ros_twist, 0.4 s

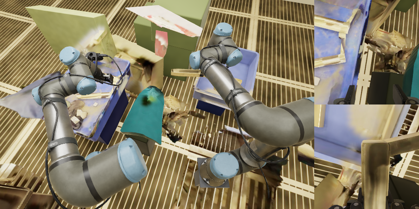R 527 -251 254, 1 10 -99, -100 4 0, 29. L 432 295 293, 30 -21 -93, -13 -98 17, 56. Camera -159 -5 1082, 49 2 -87, 1 -100 -2

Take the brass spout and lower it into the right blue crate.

right_twist: {linear: {x: 0.057, y: -0.255, z: -0.016}, angular: {x: -0.03, y: 0.01, z: -0.39}}
right_gripper: {position: 0.000}
left_twist: {linear: {x: 0.012, y: 0.115, z: -0.058}, angular: {x: 0.02, y: 0.31, z: 0.87}}
left_gripper: {position: 0.055}
